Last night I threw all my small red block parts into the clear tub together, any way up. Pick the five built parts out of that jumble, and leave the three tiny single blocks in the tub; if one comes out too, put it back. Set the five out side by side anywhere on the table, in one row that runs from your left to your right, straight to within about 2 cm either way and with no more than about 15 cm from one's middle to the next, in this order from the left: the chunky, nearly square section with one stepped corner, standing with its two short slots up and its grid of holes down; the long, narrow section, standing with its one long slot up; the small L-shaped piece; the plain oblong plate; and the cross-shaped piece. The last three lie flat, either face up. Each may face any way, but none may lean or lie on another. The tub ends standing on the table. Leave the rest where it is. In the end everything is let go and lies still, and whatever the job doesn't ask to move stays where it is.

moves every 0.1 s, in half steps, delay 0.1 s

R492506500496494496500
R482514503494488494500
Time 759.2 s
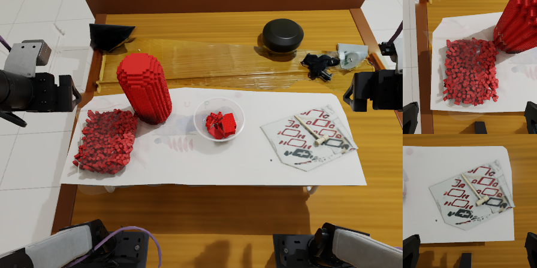C563 R582600321501589547600500498090 L421600323499588547600500502090

R448536511485464487500
R421556516477444479500
R395574525470424471500
R387580528468414468500
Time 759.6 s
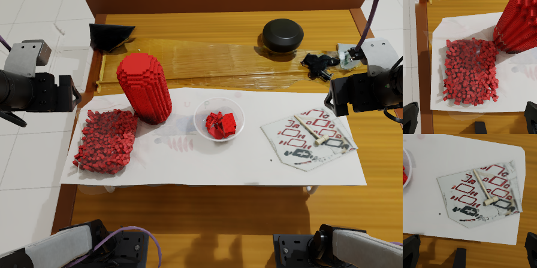C563 R572605323497592540598496519090 L421600323499588547600500502090

R387582530470408466500
R387580530472406465500
R390574534476402467500
R388566536478400469500
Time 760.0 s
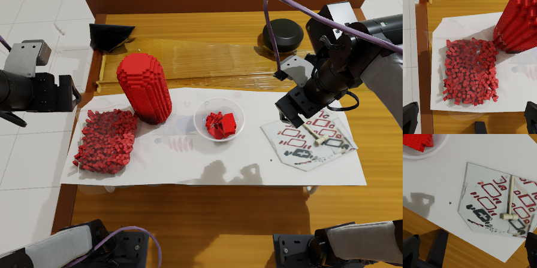C563 R549622328497598517571490569090 L421600323499588547600500502090

R388566536478398469500
R388568532476396469500
R391566530476398469500
R399564523474400469500
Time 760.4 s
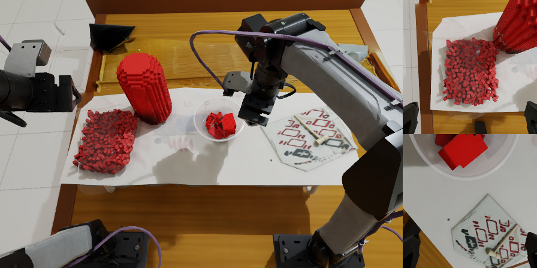C563 R527634336504600508526491596090 L421600323499588547600500502090

R419548516479414473500
R435538511481426477500
R462516504485448483500
R480502501491464486500
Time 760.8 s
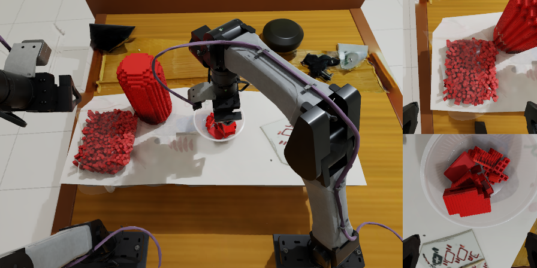C563 R511642343509599506487495599090 L421600323499588547600500502090

R501498490491480488500
R511498483491488488500
R513504481489492491500
R511506481489494491500
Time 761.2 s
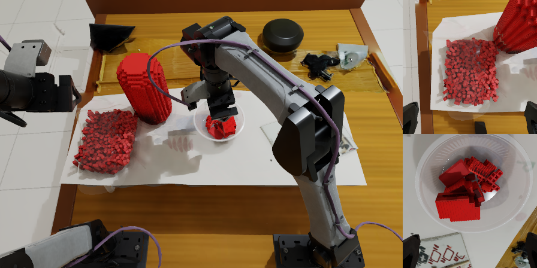C563 R510641344510599507480495598090 L421600323499588547600500502090

R509506482490496493500
R509506484490496493500
R509506485492496492500
R505504490494498494500
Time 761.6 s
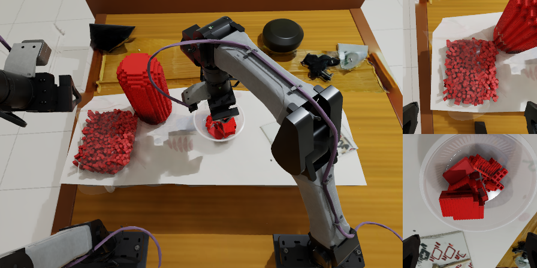C563 R510641342512599505479498598090 L421600323499588547600500502090

R504500494
hold
hold
hold
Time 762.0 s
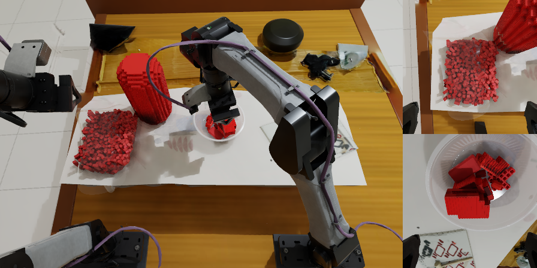C563 R511642341514599502478501597090 L421600323499588547600500502090

hold
hold
R508528506505500488494
R516558507507500476494
R522590509507500474489
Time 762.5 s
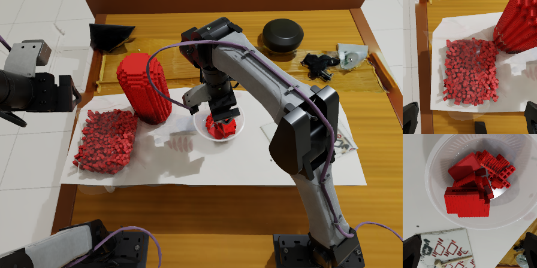C563 R512644341519598503477501597084 L421600323499588547600500502090

R521606513507500482492
R519596515508502492500
R513576519508504500500
R507548520508502504500
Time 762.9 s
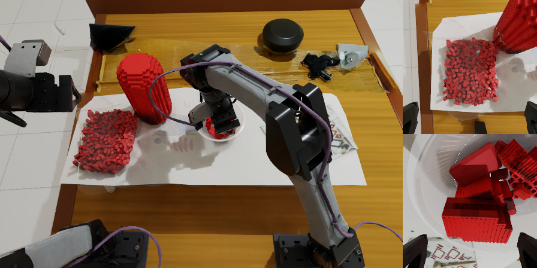C563 R516659339528596502475505597077 L421600323499588547600500502090

R505532516506502502500
R507520512
R509512510
R510512505502502500494
